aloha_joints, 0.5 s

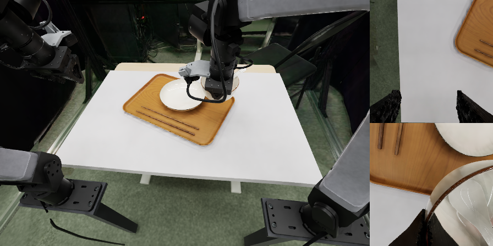R joints 40 103 85 -64 5 -44, 284 -86 125, 15 2 -99, 98 -12 15, 5. L joints 5 72 68 -67 2 5, 263 330 188, 32 -1 -95, -1 -100 0, 59. Camera -98 -54 465, 62 11 -78, 11 -99 -6
[0.092, 1.252, 1.180, -1.172, 0.033, 0.083, 0.63, 0.707, 1.791, 1.476, -1.124, 0.085, -0.765, 0.05]

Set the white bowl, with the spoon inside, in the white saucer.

[0.092, 1.252, 1.180, -1.172, 0.033, 0.083, 0.64, 0.811, 2.321, 2.263, -1.422, 0.103, -0.756, 0.00]
